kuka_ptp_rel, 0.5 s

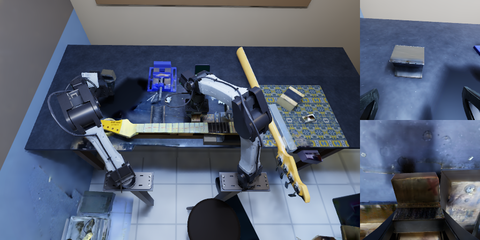R joints 35 112 86 -65 0 35, 295 -45 77, -1 -2 -100, -1 -100 2, 44. L joints 31 118 58 32 36 9, 484 426 80, 92 -13 -38, -9 -99 13, 97. Camera -178 38 873, 49 -1 -87, 0 -100 1

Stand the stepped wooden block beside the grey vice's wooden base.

R: GRIP(25.3)
L: PTP_REL {A1 -0.77, A2 6.88, A3 3.15, A4 4.48, A5 -1.26, A6 -0.39}
L: GRIP(97.8)
